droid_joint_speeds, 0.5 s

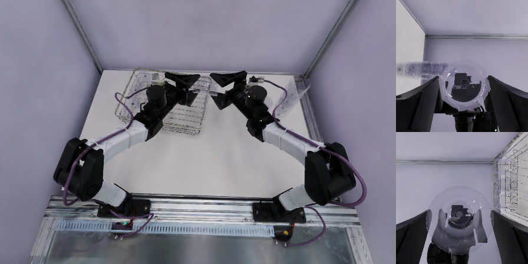R joints 27 86 53 31 -8 90, 399 -33 299, 82 58 -2, -2 0 -100, 89. L joints -29 85 53 30 2 -90, 398 34 300, 86 -51 -3, 2 -1 100, 70. Camera -150 14 889, 50 1 -87, 3 -100 1

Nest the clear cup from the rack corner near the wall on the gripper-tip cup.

[0.00, 0.00, 0.00, -0.01, 0.00, 0.00, 0.00, -0.01, 0.01, 0.00, 0.01, 0.03, 0.00, 0.45]
